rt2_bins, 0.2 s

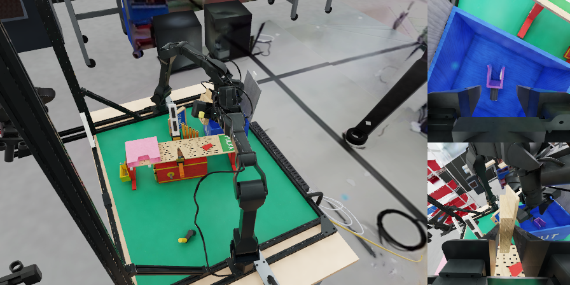R 92 31 296, -2 89 -45, 90 -18 -39, 20. L 212 136 122, 5 -16 -99, -96 -28 -1, 54. Camera -272 -810 1052, 29 64 -71, 91 -41 0

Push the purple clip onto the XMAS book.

0 128 128 128 128 128 128 255 129 126 114 128 128 128 81
